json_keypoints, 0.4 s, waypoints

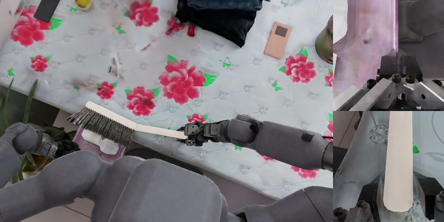R 219 21 10, -23 60 -77, 93 36 0, 37. L -3 306 -24, 0 -64 -77, -100 1 0, 3. Camera 114 32 1093, 16 7 -98, 38 -93 0
{"right": {"points": [246.6, -51.0, 102.3, 192.3, 10.8, 10.4, 245.8, 31.4, 10.5]}, "left": {"points": [-2.7, 382.8, 67.8, -14.7, 305.9, -24.3, 8.5, 305.7, -24.2]}}

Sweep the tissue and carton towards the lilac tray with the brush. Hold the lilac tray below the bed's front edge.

{"right": {"points": [260.6, -52.9, 102.5, 222.0, 15.2, 11.0, 240.6, 22.6, 10.9]}, "left": {"points": [-2.8, 382.7, 67.9, -13.0, 305.8, -24.2, 7.0, 305.6, -24.1]}}
